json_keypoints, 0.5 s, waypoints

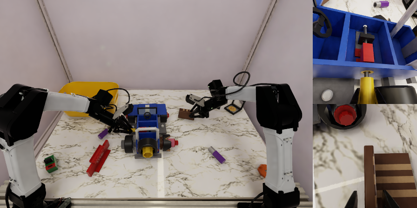R 456 -200 50, 16 69 -71, 97 -23 0, 30. L 315 121 80, -11 -83 -55, -96 -4 27, 18. Camera -161 -1 647, 76 0 -65, 0 -100 1
{"right": {"points": [436.7, -282.6, 135.6, 432.1, -194.5, 50.6, 480.3, -206.1, 50.4]}, "left": {"points": [328.9, 220.2, 145.9, 297.2, 119.7, 85.4, 333.4, 121.3, 75.5]}}

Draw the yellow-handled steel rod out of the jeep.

{"right": {"points": [424.2, -282.9, 182.5, 419.6, -194.8, 97.5, 468.5, -206.6, 97.5]}, "left": {"points": [321.9, 280.6, 149.3, 299.6, 181.4, 84.8, 318.9, 182.4, 79.7]}}
